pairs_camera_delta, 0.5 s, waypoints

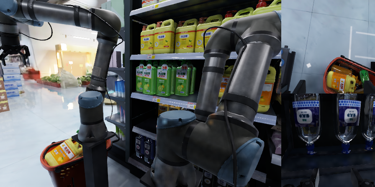R 466 201 739, 46 -26 85, -88 -10 46, 54. L -713 -165 800, -24 85 47, 53 -29 80, 88. Camera 538, 0 -98 -21

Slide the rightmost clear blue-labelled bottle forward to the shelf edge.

R: position x=+146 y=-56 z=+124 rotation rx=+13.5 ry=+19.9 rz=-6.5 grip=-1 | L: position x=+0 y=+0 z=+0 rotation rx=+0.0 ry=-0.1 rz=+0.0
